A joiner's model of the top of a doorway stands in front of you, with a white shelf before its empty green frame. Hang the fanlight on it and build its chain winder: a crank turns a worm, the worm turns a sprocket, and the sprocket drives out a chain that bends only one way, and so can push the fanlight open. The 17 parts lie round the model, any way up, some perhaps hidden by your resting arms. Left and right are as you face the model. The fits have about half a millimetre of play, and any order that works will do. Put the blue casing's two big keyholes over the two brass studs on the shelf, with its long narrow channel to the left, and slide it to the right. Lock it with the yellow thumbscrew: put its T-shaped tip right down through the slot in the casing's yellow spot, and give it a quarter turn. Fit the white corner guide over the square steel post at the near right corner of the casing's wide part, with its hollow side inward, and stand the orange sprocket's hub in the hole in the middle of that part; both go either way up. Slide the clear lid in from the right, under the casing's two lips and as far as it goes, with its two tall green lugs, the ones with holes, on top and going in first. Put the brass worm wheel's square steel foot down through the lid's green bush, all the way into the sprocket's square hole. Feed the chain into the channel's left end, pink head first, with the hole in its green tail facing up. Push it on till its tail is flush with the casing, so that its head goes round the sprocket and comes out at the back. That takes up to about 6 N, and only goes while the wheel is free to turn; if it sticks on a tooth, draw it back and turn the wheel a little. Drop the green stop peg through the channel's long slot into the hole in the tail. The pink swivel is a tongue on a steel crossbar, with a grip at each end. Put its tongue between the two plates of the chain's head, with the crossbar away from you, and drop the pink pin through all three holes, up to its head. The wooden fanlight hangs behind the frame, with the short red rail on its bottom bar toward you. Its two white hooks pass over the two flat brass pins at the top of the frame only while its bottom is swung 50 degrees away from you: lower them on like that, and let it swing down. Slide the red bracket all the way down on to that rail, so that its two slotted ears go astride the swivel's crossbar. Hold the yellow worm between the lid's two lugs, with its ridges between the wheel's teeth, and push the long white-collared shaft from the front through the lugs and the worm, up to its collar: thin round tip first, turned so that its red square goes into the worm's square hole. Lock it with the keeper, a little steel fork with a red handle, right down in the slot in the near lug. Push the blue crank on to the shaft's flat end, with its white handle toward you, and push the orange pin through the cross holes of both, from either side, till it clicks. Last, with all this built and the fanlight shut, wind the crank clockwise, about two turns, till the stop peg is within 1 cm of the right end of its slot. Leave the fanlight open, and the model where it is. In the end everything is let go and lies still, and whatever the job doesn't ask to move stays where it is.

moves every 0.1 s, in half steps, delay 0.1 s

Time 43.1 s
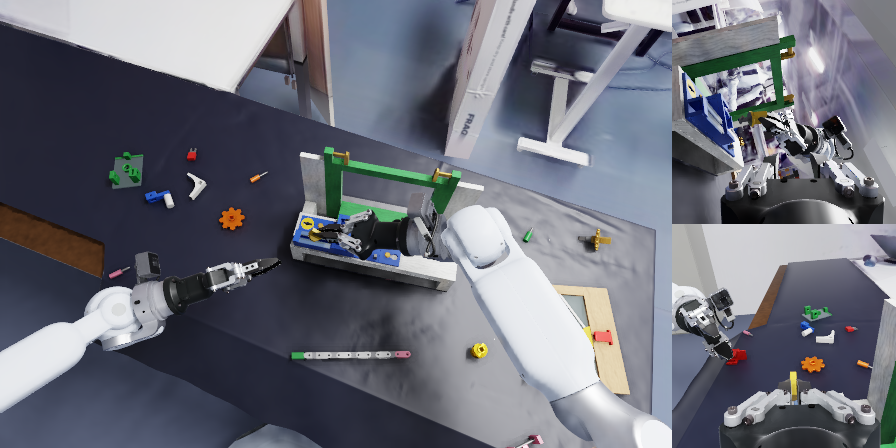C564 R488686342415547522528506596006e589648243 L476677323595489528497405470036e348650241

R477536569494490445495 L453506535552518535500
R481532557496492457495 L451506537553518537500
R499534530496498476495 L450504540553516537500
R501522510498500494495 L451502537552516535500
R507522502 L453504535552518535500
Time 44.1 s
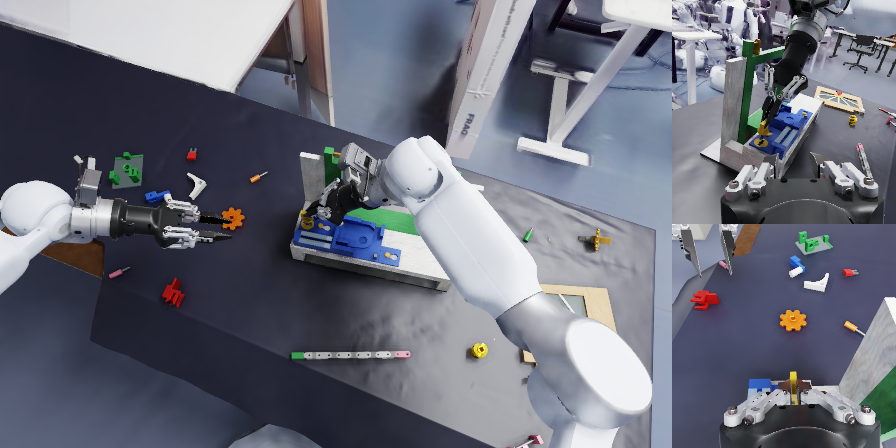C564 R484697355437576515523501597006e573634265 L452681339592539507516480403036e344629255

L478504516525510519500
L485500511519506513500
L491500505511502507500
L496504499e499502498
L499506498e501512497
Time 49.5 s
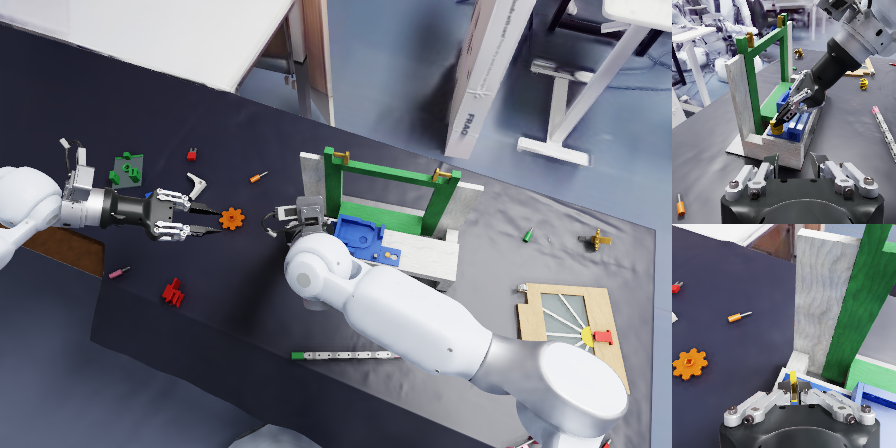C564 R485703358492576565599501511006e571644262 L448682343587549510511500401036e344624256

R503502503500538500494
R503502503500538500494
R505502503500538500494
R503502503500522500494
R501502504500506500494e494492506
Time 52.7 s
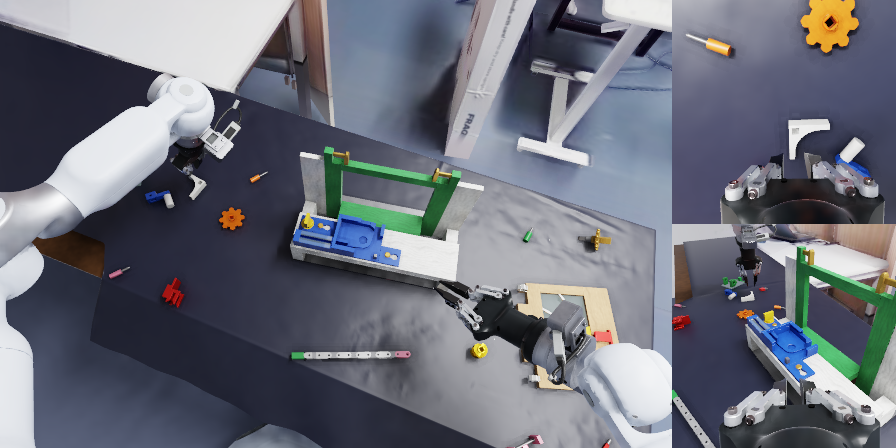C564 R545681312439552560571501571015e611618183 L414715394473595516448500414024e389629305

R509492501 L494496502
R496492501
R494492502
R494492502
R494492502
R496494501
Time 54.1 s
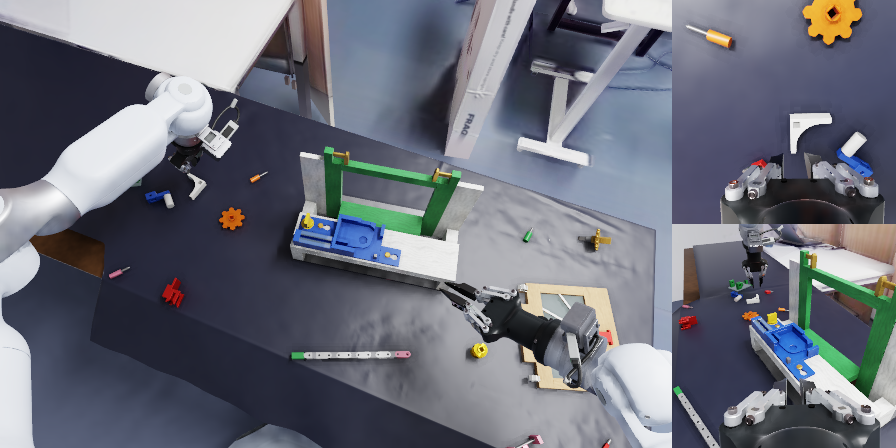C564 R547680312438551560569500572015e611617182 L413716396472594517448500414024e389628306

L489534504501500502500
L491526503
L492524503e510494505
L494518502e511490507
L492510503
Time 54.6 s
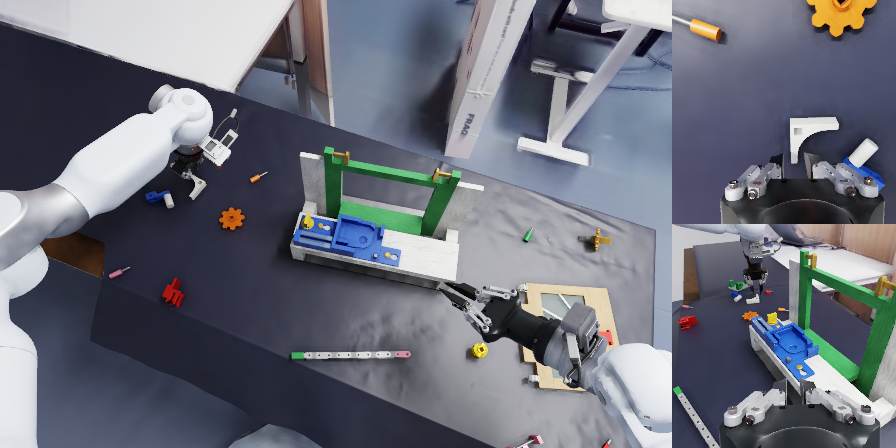C564 R547680312438551560569500572015e611617182 L410724397472594517448500414024e391630306

L497512503
L499516503
L497518499
L499514498
L501508497
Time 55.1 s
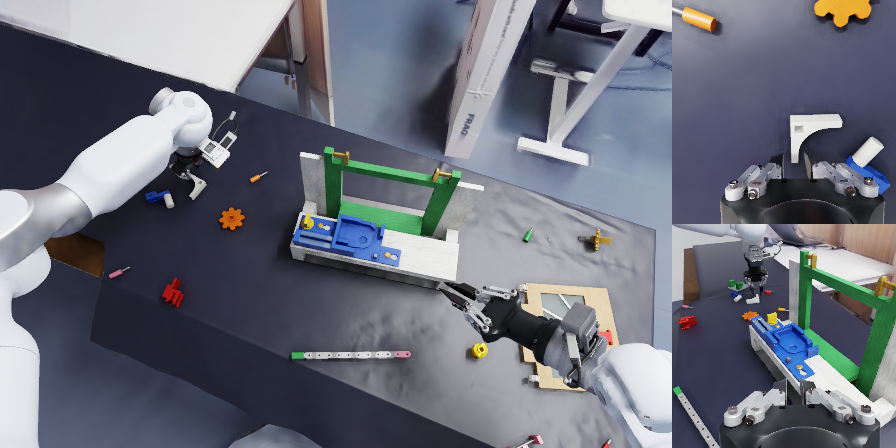C564 R547680312438551560569500572015e611617182 L409726398471594518448500414024e392630306

L503506497e508494504
L503504497499500503477e506494504
L500498500501500502477
L504498501500500500487
L500502500500500500495
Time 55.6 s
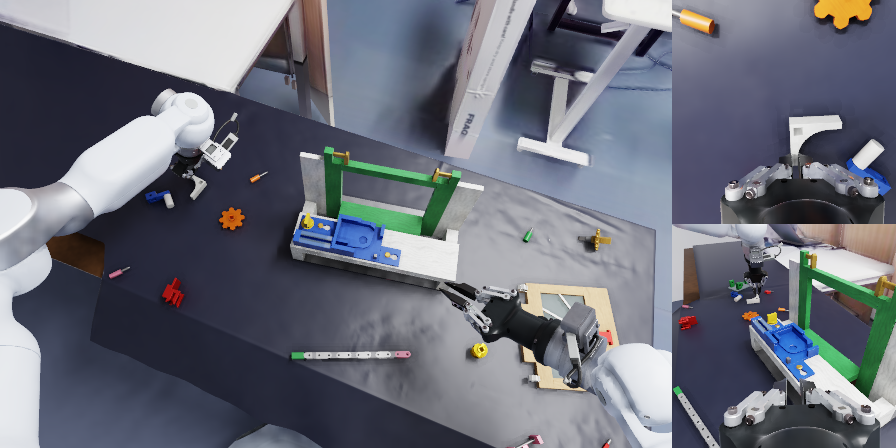C564 R547680312438551560569500572015e611617182 L409726398471594517448500414007e393629307

L499502498500500500495
L501502497500500500495
hold
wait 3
L500484500
L500468500
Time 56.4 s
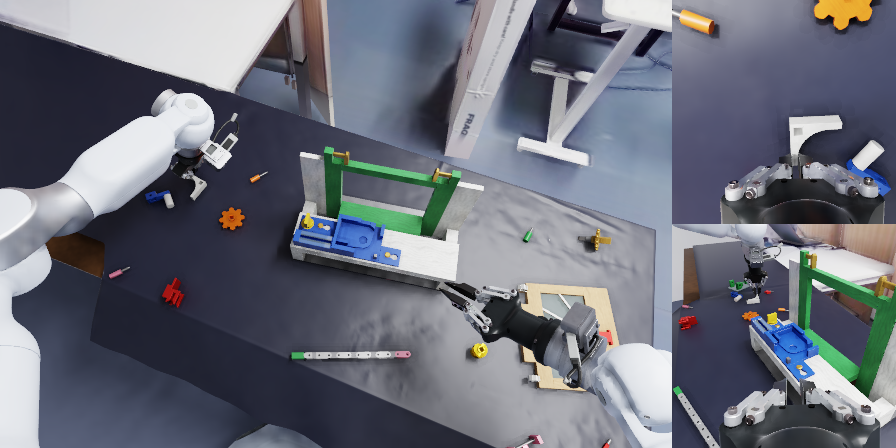C564 R547680312438551560569500572015e611617182 L409726397471594517448500414007e392629307

L519446494500506500495
L540436487500512500495
L583438470502524499495
L611444454502534499495
L629448444500540500495e497460503
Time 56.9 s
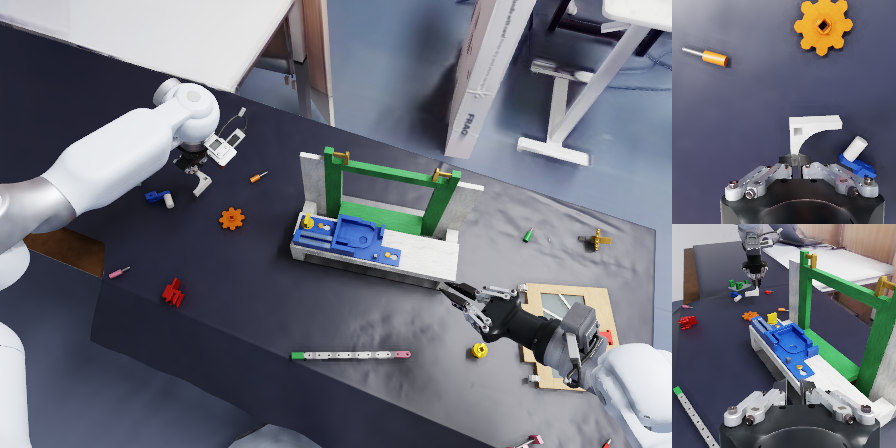C564 R547680312438551560569500572015e611617182 L419714392473594520439499421007e389623306

L627448445500540500494e509456508
L623448446500538500495
L624452443500538500494
L626458443500540500495
L628460442500540500495
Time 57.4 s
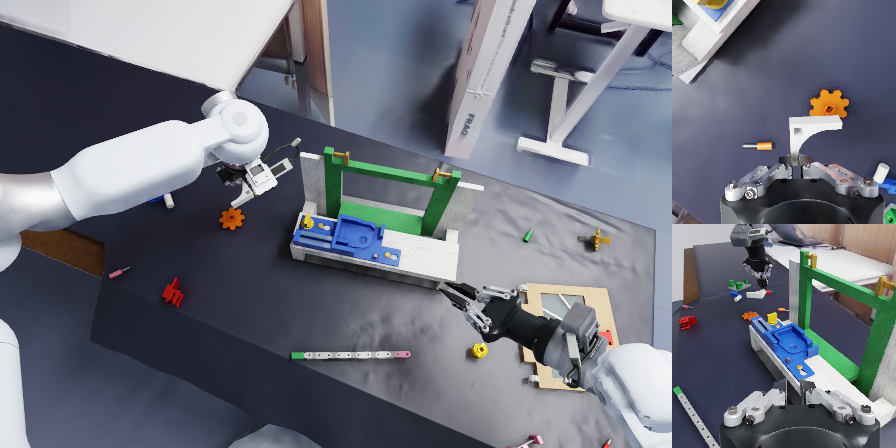C564 R547680312438551560569500572015e611617182 L451703378481594527416499445007e392615308

L628466442502540499495e549460519
L629470444502540499495e557454519
L624478443501540502494
L626484443501540502495
L628490440500540500495
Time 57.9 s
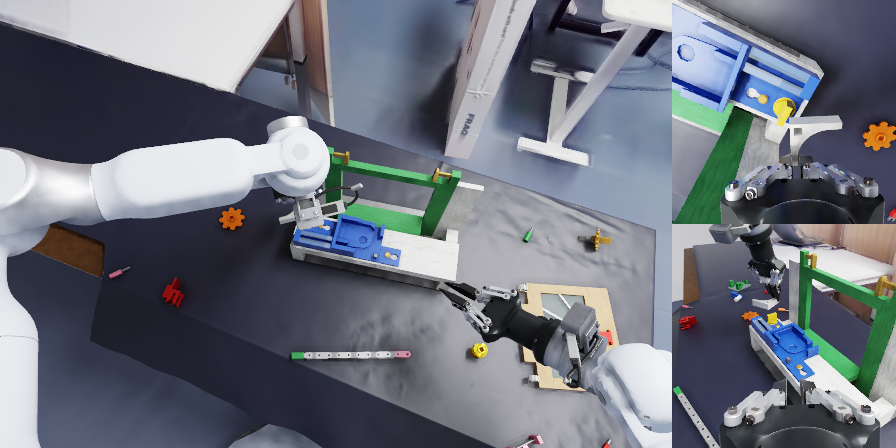C564 R547680312438551560569500572015e611617182 L483696364491594532403499478007e405608312

L630492441500540500495e580472511
L630492441502540499495e585468507
L627494445503540501495
L603502455501532502495
L583506466500526500495
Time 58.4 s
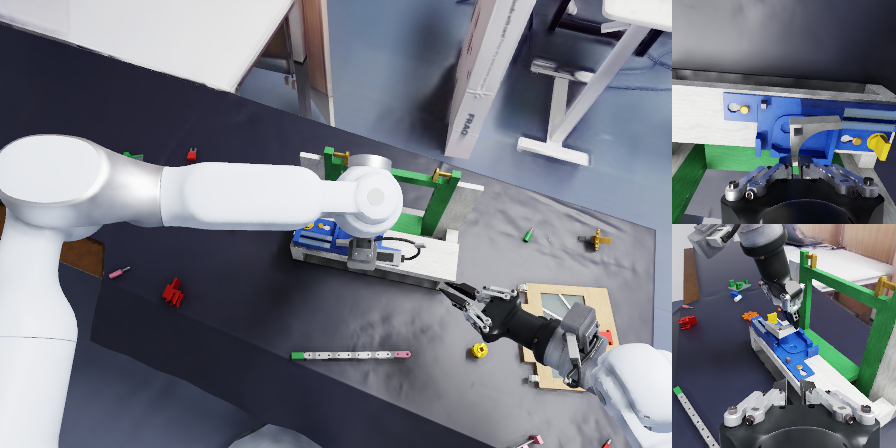C564 R547680312438551560569500572015e611617182 L516696348503594533401499513007e424604314

L544512485500512500495
L514516497e515494499
L501514504e506490498
L499508503
hold
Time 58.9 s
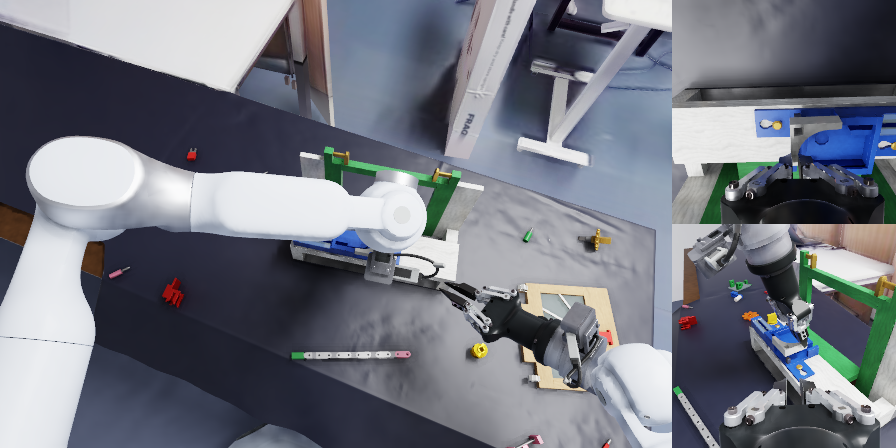C564 R547680312438551560569500572015e611617182 L524699345506595532402498521007e432604314

hold
L503498501
L503498501
L501498504
L501498504
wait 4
L501500502500502500495
L501502504500504500495
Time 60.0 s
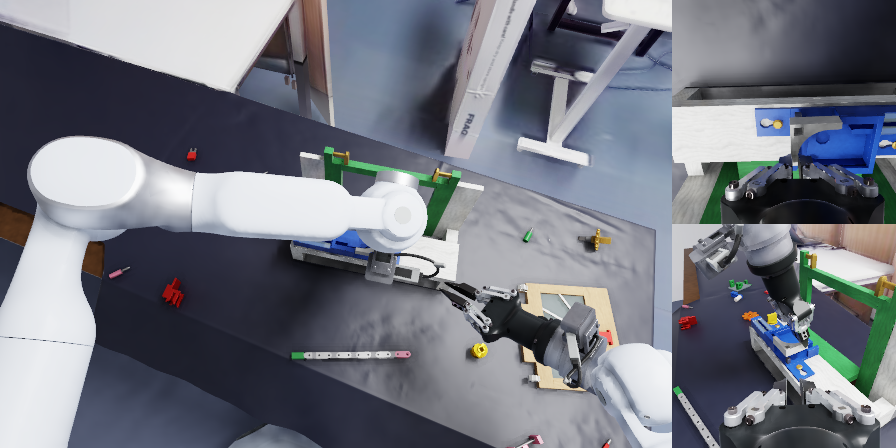C564 R547680312438551560569500572015e611617182 L524699345506594532402498522007e432604314

L499508503
L497514503
L496514501
L496514499
L496514499
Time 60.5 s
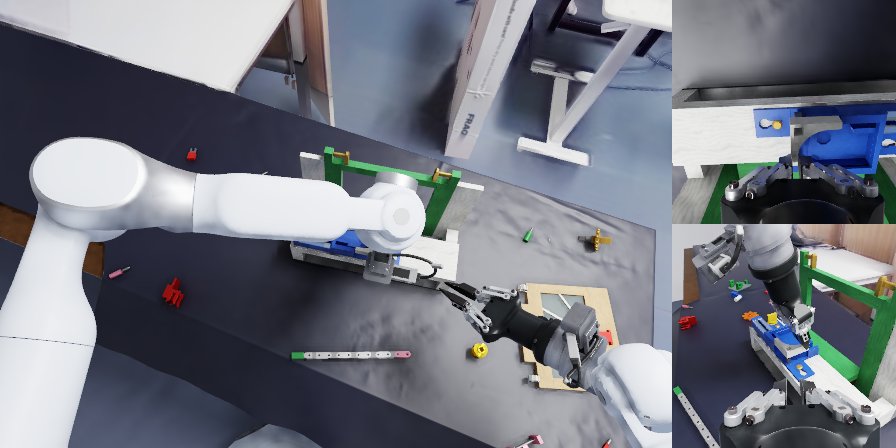C564 R547680312438551560569500572015e611617182 L524701346506594533403498523007e432605314

L496514499
L497510499
L497506499
L498506501
L500506500
L497506499
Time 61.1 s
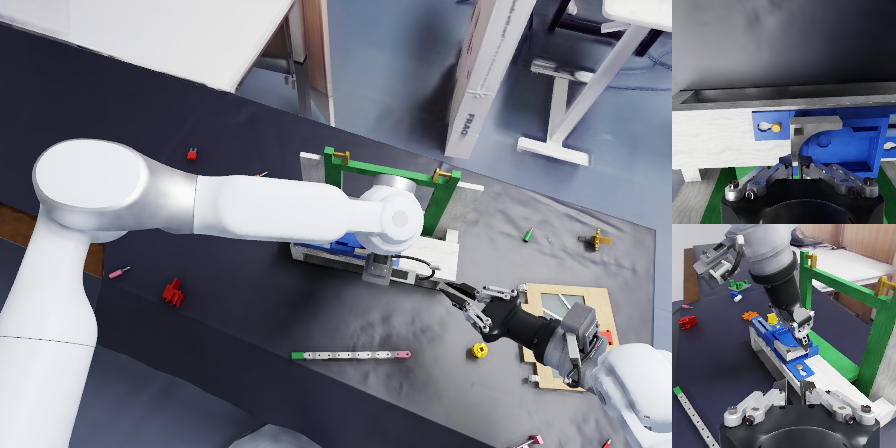C564 R547680312438551560569500572015e611617182 L524702346506594533403498523007e432606314

L499506498
L499504498
L500504500
hold
L500508500
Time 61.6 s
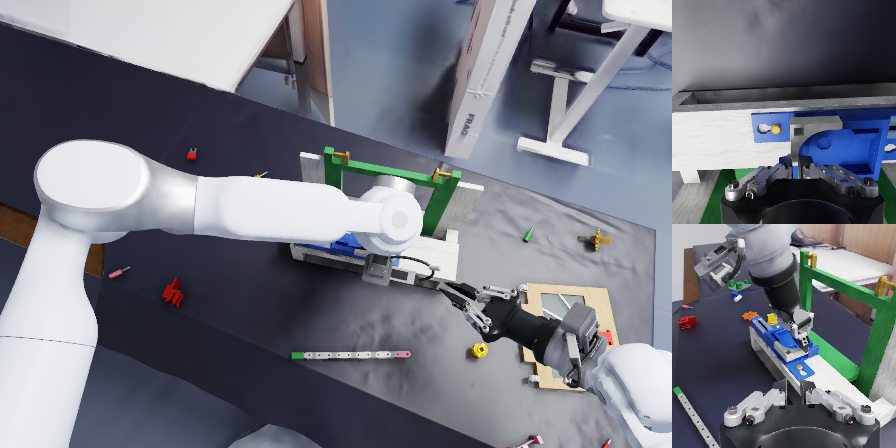C564 R547680312438551560569500572015e611617182 L524703346506594532403498523007e432606314

L500510500
L500512500
L500512500
L500512500
L500510500
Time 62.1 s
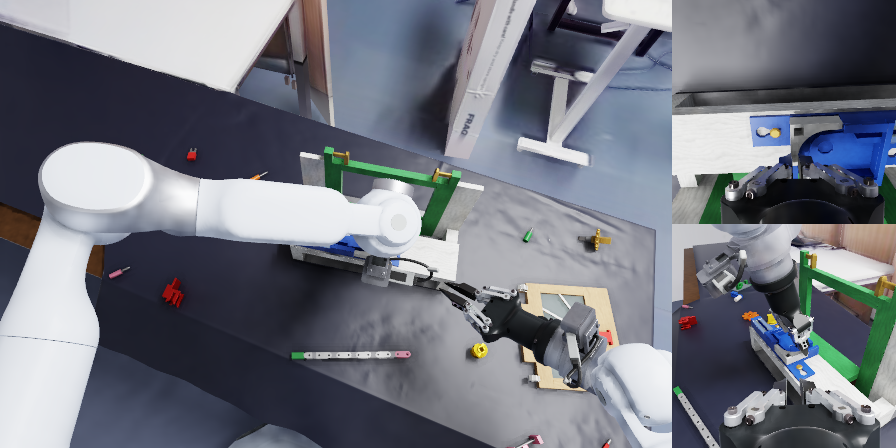C564 R547680312438551560569500572015e611617182 L524706346506594532403499523007e433607314

L500504500
hold
L500504500
L500504500
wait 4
L500504500500500500514
L500502500500500500505
hold
L500496500
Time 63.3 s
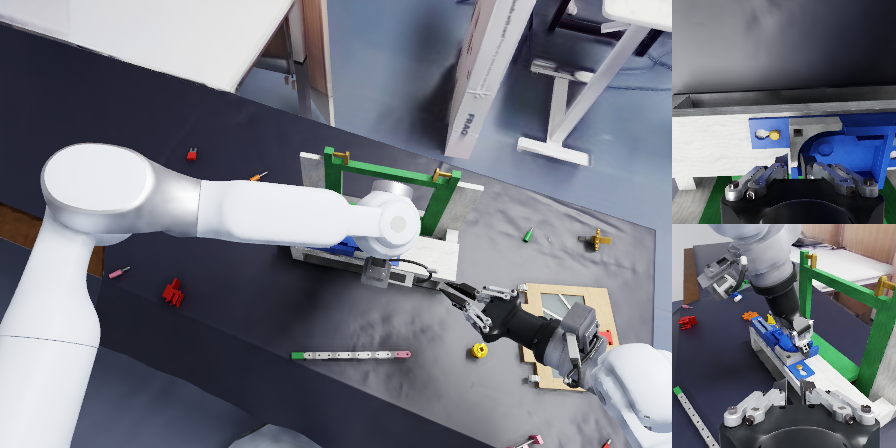C564 R547680312438551560569500572015e611617182 L524707346506594532403499523013e432607314

L499474492
L497452484
L478444491499494498500
L456452500495490497500
L412474521491478497519
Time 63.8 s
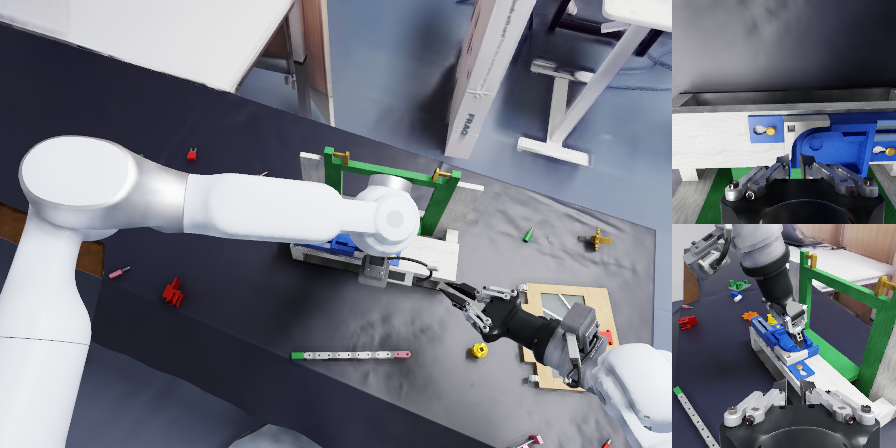C564 R547680312438551560569500572015e611617182 L520699344505595531402499520012e428604314

L382488538486468496519
L365496543484464497513
L367494545486466496500e401488481
L369494542486466496500e408486476
L365494543487466498500
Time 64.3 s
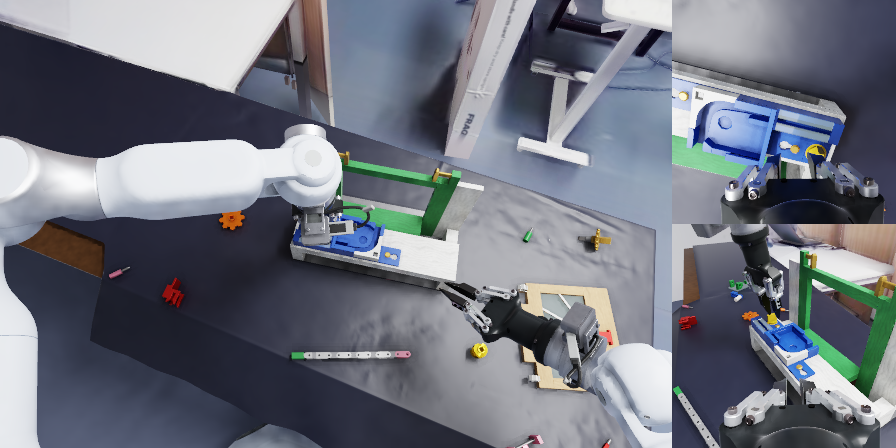C564 R547680312438551560569500572015e611617182 L489698353501598519400502491030e405603311

L365500545485464499500
L369506544484464497500
L374526545486466496500
L374546540487468498500
L396554531487474498500
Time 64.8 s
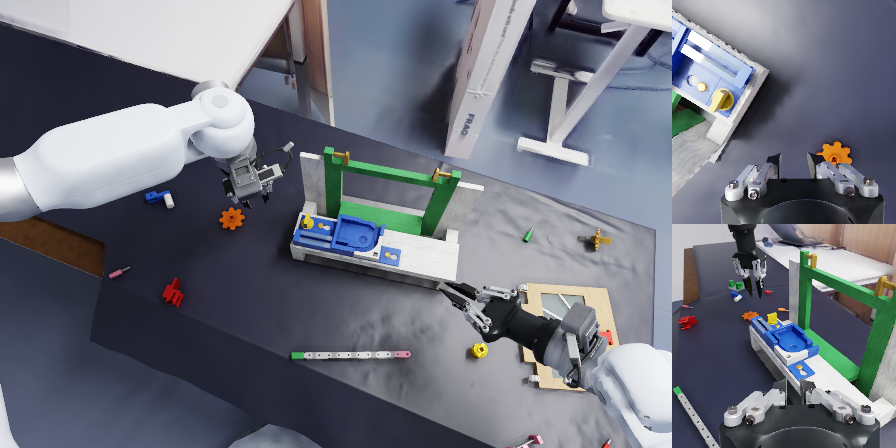C564 R547680312438551560569500572015e611617182 L456701363499600506408502461030e386604305

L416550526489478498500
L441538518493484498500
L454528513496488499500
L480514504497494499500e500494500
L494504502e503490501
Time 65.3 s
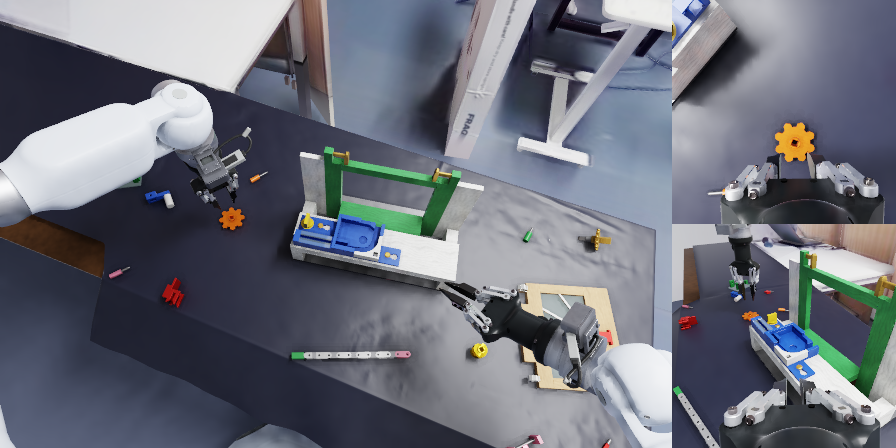C564 R547680312438551560569500572015e611617182 L439711368500600499415499448030e382609303

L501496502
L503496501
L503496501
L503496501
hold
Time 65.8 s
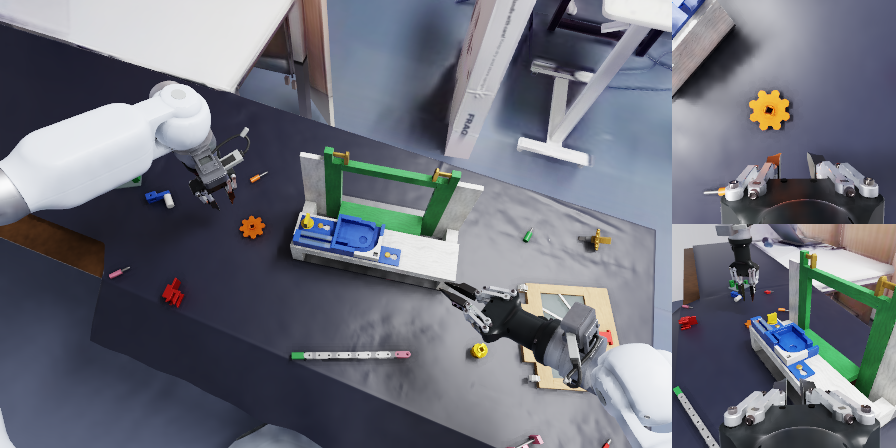C564 R547680312438551560569500572015e611617182 L438711368500600499415499447030e382608303

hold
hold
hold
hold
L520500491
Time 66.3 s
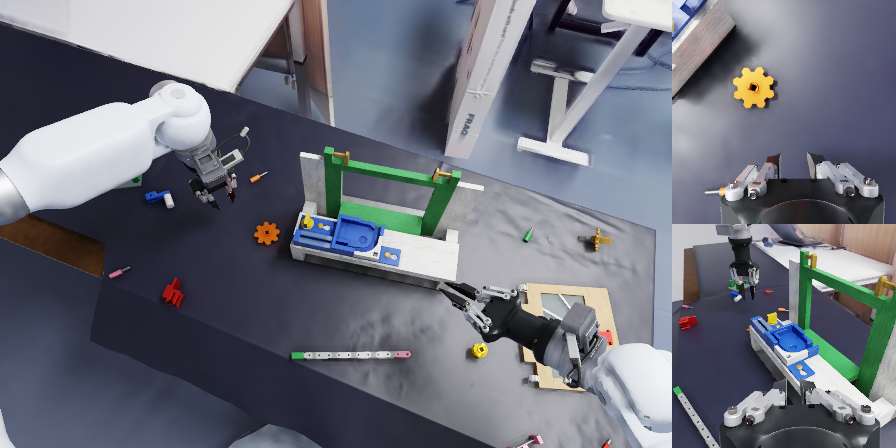C564 R547680312438551560569500572015e611617182 L438711368500600499415500447030e382608303

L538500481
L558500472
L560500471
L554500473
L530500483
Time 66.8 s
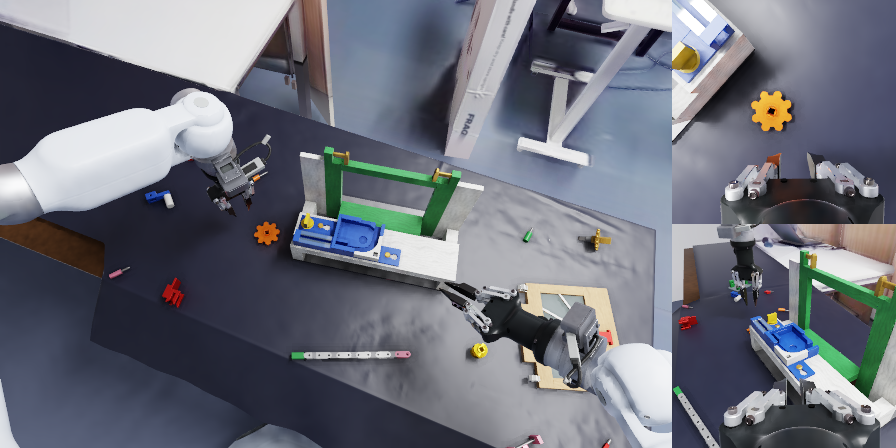C564 R547680312438551560569500572015e611617182 L449711364500600499415500447030e386607305

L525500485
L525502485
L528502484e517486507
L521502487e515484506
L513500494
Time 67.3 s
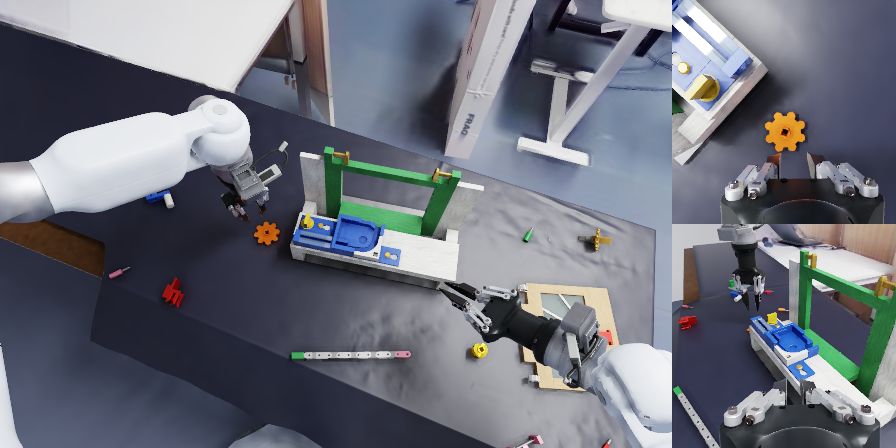C564 R547680312438551560569500572015e611617182 L456711360501600499415500447030e389606306

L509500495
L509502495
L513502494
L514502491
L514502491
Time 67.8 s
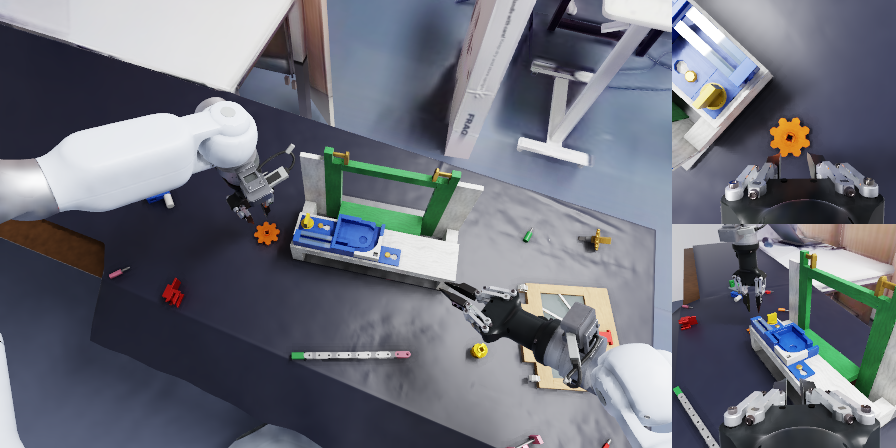C564 R547680312438551560569500572015e611617182 L458711359500600499415500447030e391605307

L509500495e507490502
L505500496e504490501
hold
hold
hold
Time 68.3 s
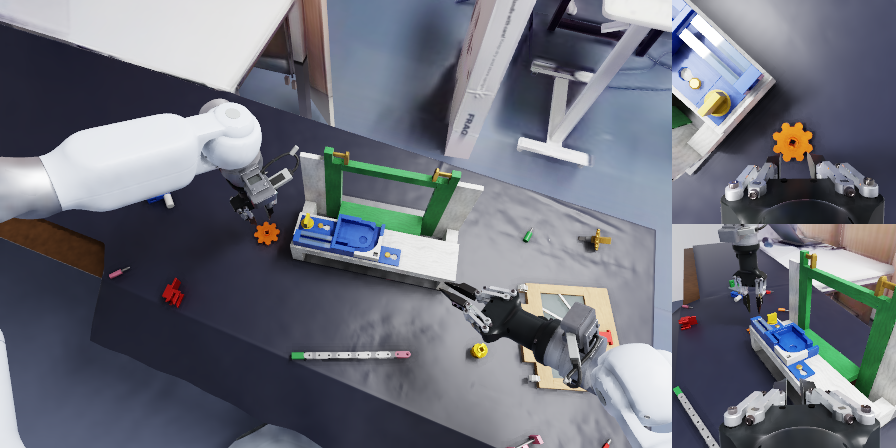C564 R547680312438551560569500572015e611617182 L460711358500600499415500447030e392604308

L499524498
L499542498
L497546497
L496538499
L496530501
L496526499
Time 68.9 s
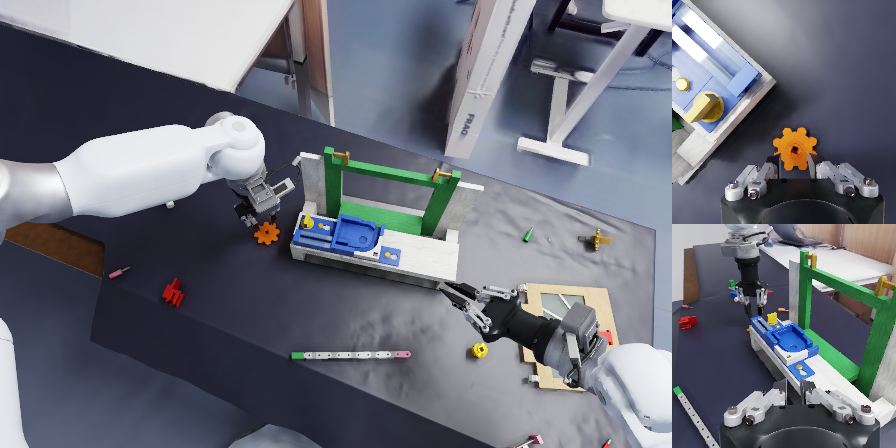C564 R547680312438551560569500572015e611617182 L460719358501600499415500447030e393607309

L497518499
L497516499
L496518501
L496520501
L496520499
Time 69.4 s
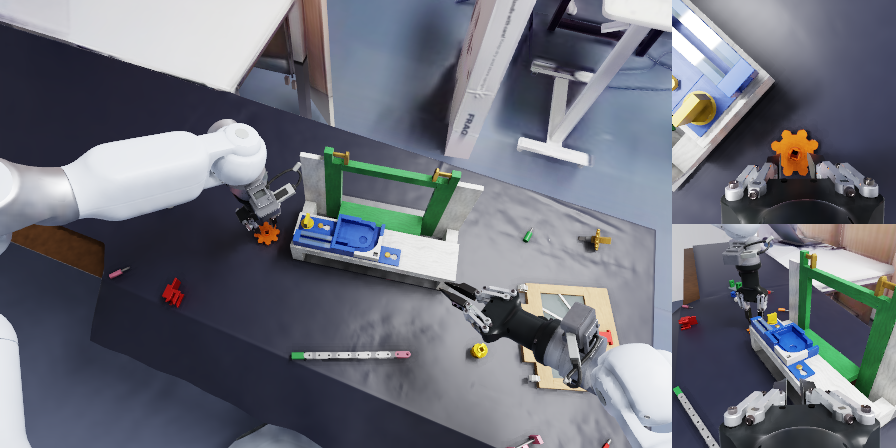C564 R547680312438551560569500572015e611617182 L460723358501600499415500447030e394609309

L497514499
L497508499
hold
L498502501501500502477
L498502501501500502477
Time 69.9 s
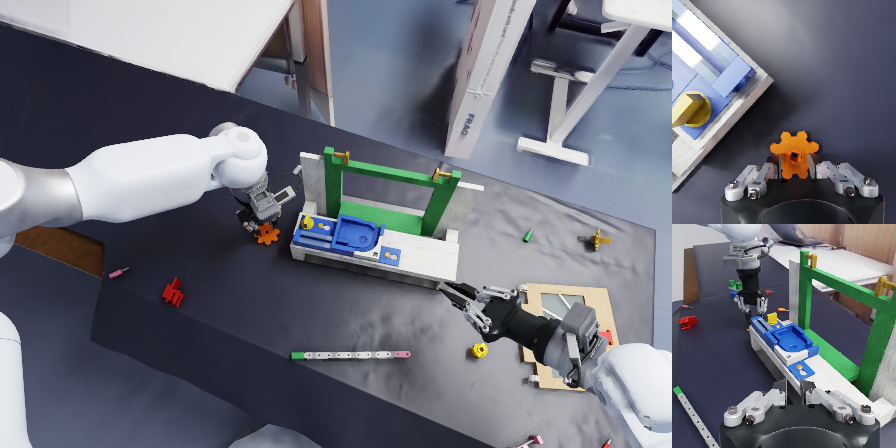C564 R547680312438551560569500572015e611617182 L460725358500600499415500447026e395610309

L498502501501500502486
L498502501501498502493
L498502501500498500493
L497502499500500500493
hold
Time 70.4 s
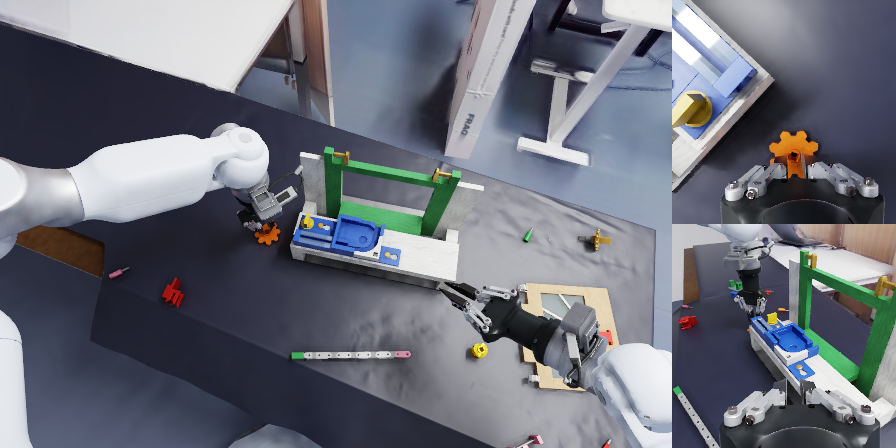C564 R547680312438551560569500572015e611617182 L460725358500600499415499447016e395609309

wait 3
L497486499
L499470498
L513436500
L527414499501498497490
L553390495503494497490
L570378487504492499490
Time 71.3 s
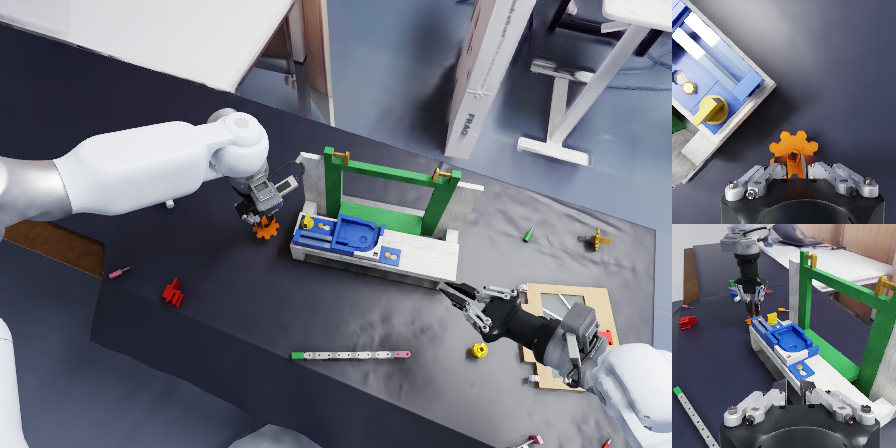C564 R547680312438551560569500572015e611617182 L462713357499600499416498445016e395605309

L595392483505494496490
L603412480505492496490
L617454471502490499490
L633480470501488497490
L638494466497488499490
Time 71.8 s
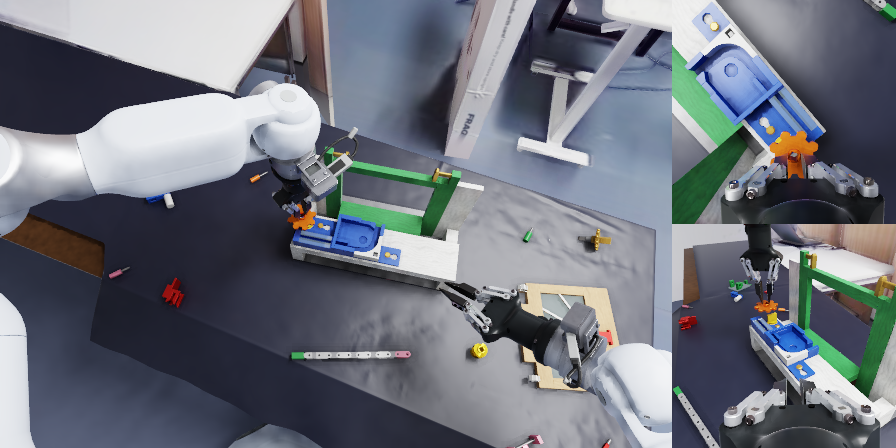C564 R547680312438551560569500572015e611617182 L487694351500600501422501437016e408597311

L635496467497486499490e621494508
L614500474497488499490e604492501
L583504485498492501490
L542510499500494500490
L514514497
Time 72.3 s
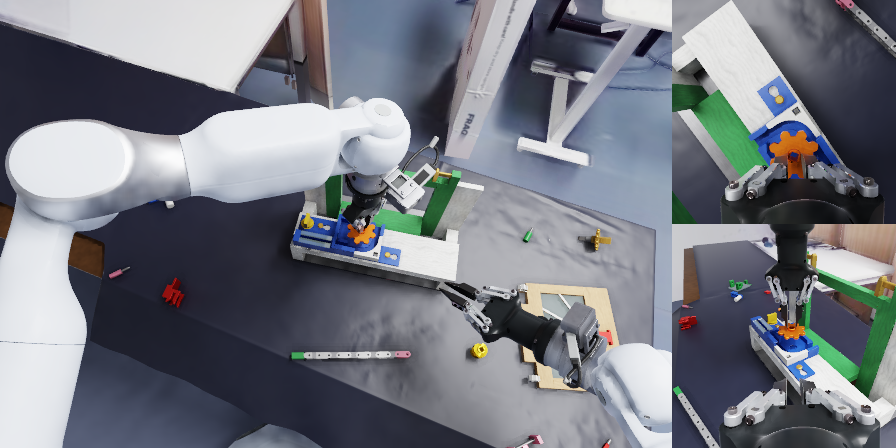C564 R547680312438551560569500572015e611617182 L514695344500600499428499430016e433597313

L503510501
L500508500
Le505486496
Le505484496
L501494502
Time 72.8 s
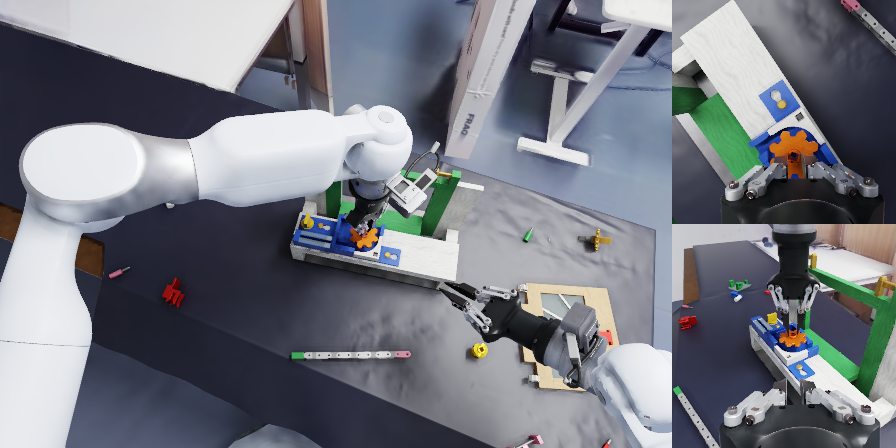C564 R547680312438551560569500572015e611617182 L515698344500600499429499429016e434598313

L504494499
L504494499
L504494499
L504496499
hold
hold
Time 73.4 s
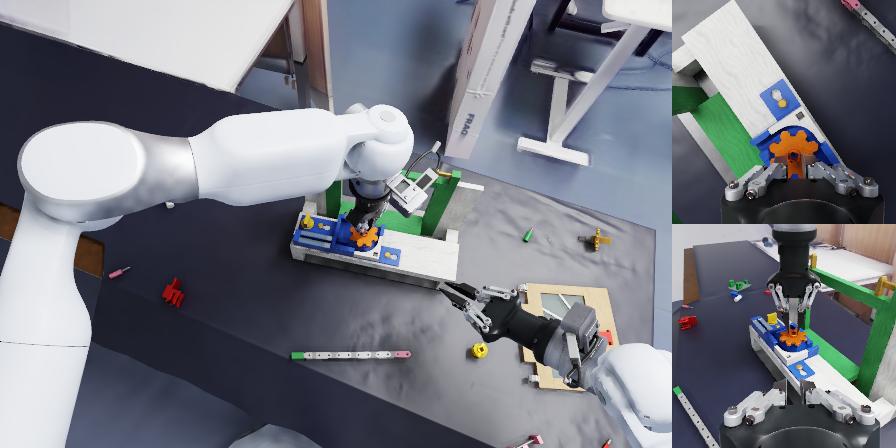C564 R547680312438551560569500572015e611617182 L515697344500600499429499430016e435597313

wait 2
L500506500
L500512500
L500512500497500499490
L497514499
L496516501
L496514501
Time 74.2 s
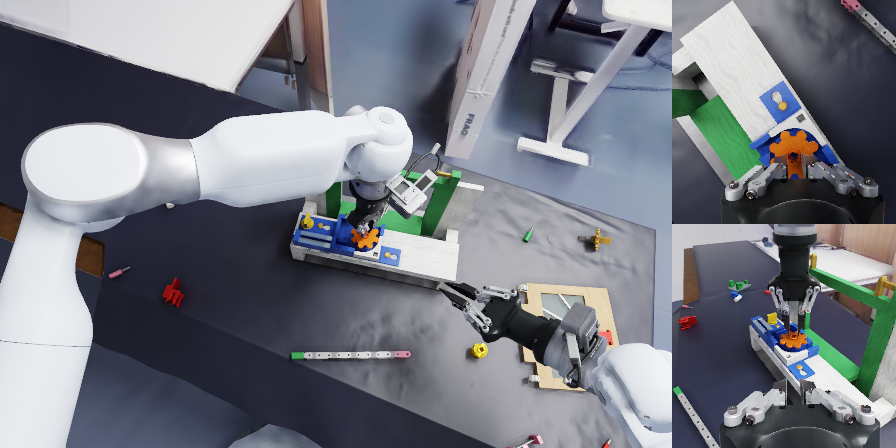C564 R547680312438551560569500572015e611617182 L515699344501600498429499430016e435597313

L497514503499500498490
L497516503e500498500
L494514502e502496499
L494508502
L496508501498500501490
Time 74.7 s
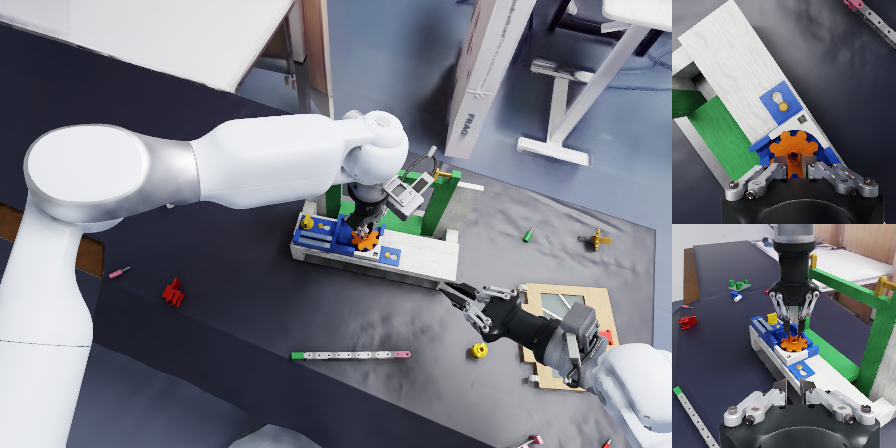C564 R547680312438551560569500572015e611617182 L516701344502600498429500430016e435598313

L496510501
L494512500
L494512500
L500500500
hold
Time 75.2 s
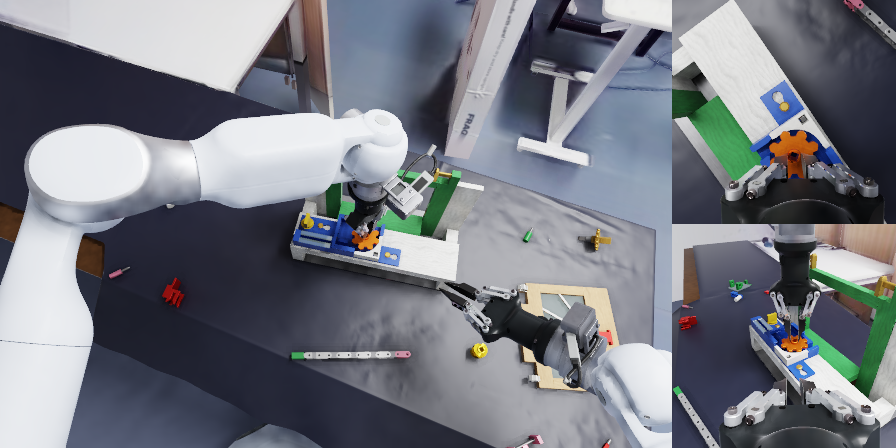C564 R547680312438551560569500572015e611617182 L516701344503600497428500430016e435598313

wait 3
L496500501
L494498502
L492500503
L492504501501500497490
L496506499
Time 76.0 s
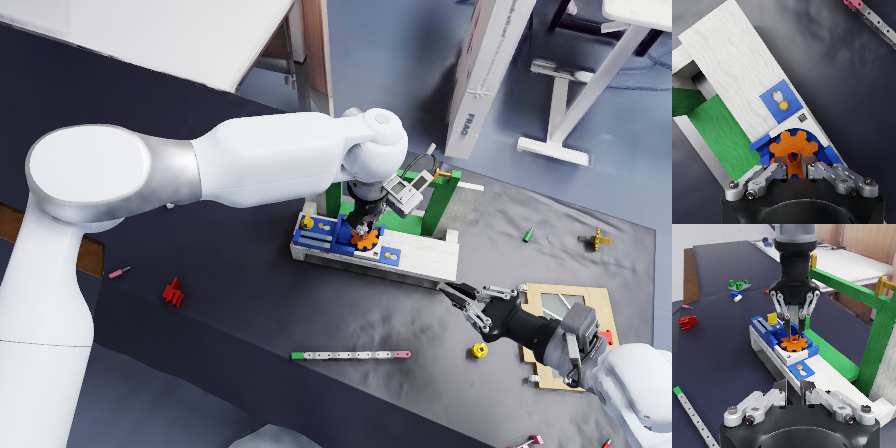C564 R547680312438551560569500572015e611617182 L515701344503600497429500430016e435598313

L496508499
L500508500
L498508501
L498506501
L498504501
